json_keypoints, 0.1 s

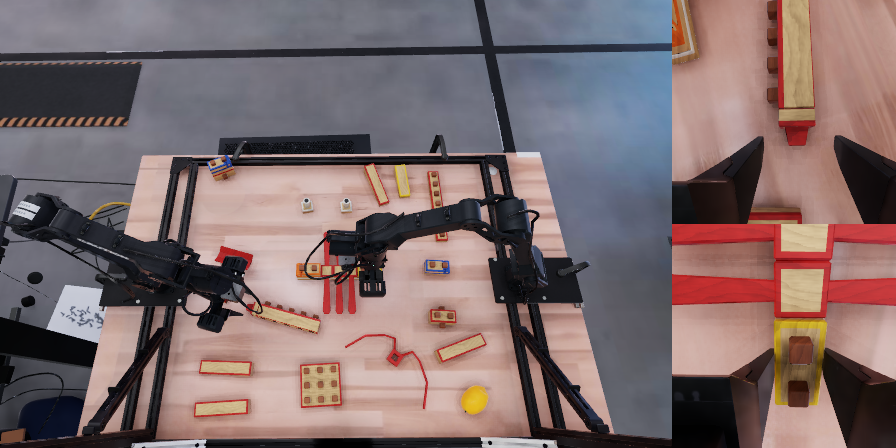R 23 -73 35, -1 2 -100, 100 0 -1, 31. L -66 244 57, -13 -47 -87, -96 28 -1, 50. Camera -301 15 1024, 42 0 -91, -1 -100 0
{"right": {"points": [24.0, -75.4, 155.2, -2.3, -73.4, 35.3, 48.8, -73.4, 35.0]}, "left": {"points": [-50.0, 300.8, 161.8, -99.9, 253.7, 57.2, -32.2, 234.0, 57.6]}}

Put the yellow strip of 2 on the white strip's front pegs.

{"right": {"points": [23.4, -74.4, 149.7, 13.0, -74.6, 29.7, 33.0, -74.6, 29.7]}, "left": {"points": [-50.1, 300.7, 162.0, -99.7, 253.4, 57.4, -32.5, 233.9, 57.8]}}
